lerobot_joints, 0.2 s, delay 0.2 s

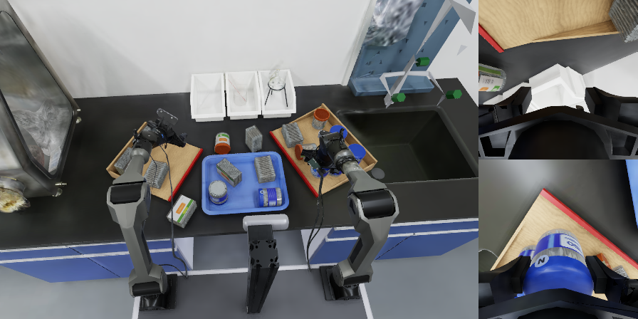R joints 5 104 -76 -10 56 37, 388 -291 114, 22 -12 -97, 46 89 -1, 70. L joints 4 121 -90 -52 25 82, 571 265 137, 74 -28 -62, 51 83 24, 73. Camera -174 33 1032, 55 -2 -83, -5 -100 -1
{"right_j1.pos": 5.1, "right_j2.pos": 103.6, "right_j3.pos": -75.7, "right_j4.pos": -9.5, "right_j5.pos": 56.1, "right_j6.pos": 37.2, "right_grip.pos": 83, "left_j1.pos": 4.0, "left_j2.pos": 120.9, "left_j3.pos": -90.2, "left_j4.pos": -52.1, "left_j5.pos": 24.8, "left_j6.pos": 82.2, "left_grip.pos": 86}

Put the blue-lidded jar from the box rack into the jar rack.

{"right_j1.pos": 5.1, "right_j2.pos": 103.6, "right_j3.pos": -75.7, "right_j4.pos": -9.5, "right_j5.pos": 56.2, "right_j6.pos": 37.2, "right_grip.pos": 63, "left_j1.pos": 12.6, "left_j2.pos": 123.9, "left_j3.pos": -94.8, "left_j4.pos": -54.3, "left_j5.pos": 37.4, "left_j6.pos": 82.4, "left_grip.pos": 85}
